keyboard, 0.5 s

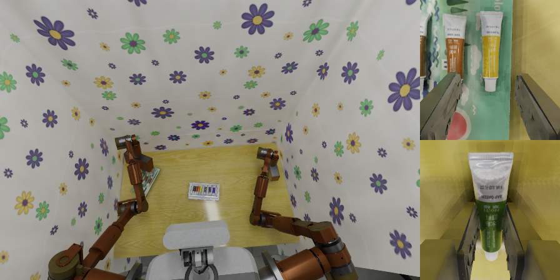R 363 1242 403, 16 99 1, -10 0 99, 12. L -422 1192 387, -11 94 -31, -93 1 38, 30. Camera 1255, -1 89 45, 100 1 0

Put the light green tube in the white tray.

R> a1 r26 s3 x5
